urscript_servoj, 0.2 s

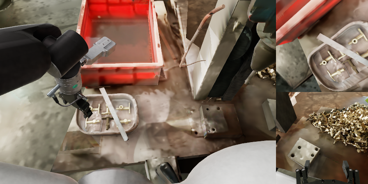R joints -72 31 83 -126 51 35 53, 247 -450 225, 76 27 -59, 33 -94 -1, 69. L joints 18 119 -4 -121 -105 63 6, 310 372 134, 8 13 -99, -56 -81 -15, 69. Camera 2 201 705, 53 -2 -85, -2 -100 1
servoj([-1.2535, 0.5389, 1.4543, -2.1923, 0.8844, 0.6176, 0.9312]) # right
rq_move(0) # right
servoj([0.3148, 2.0777, -0.0661, -2.1077, -1.8307, 1.1013, 0.1109]) # left
rq_move(0) # left

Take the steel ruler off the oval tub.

servoj([0.2190, 2.0362, 0.0304, -2.1166, -1.8424, 1.0475, 0.1499]) # left
